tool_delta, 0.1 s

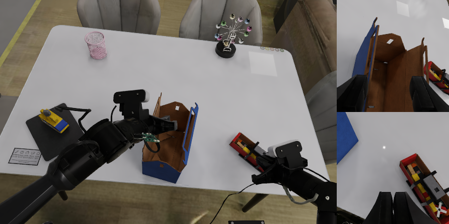R 331 612 212, -22 74 64, 95 -1 33, 0. L 12 532 288, 42 68 60, 90 -40 -17, 44. Camera 814, 8 86 51, 100 -9 0

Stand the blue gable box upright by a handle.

R500500500 L498538495495513503501
